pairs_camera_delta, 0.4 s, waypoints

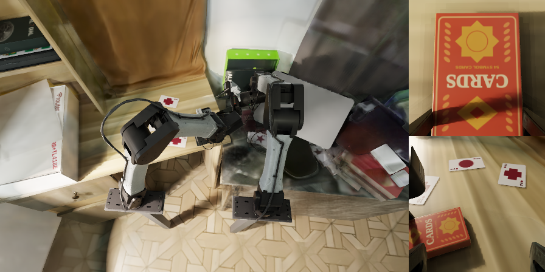R 59 -126 930, -94 18 30, -2 -88 47, 80. L 4 -11 940, -20 -4 98, 94 -28 18, 62. Camera 848, 1 -46 -89

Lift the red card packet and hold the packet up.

R: position x=+0 y=+0 z=+0 grip=+1 | L: position x=-7 y=-17 z=-28 rotation rx=-1.2 ry=+0.6 rz=+1.5 grip=-6
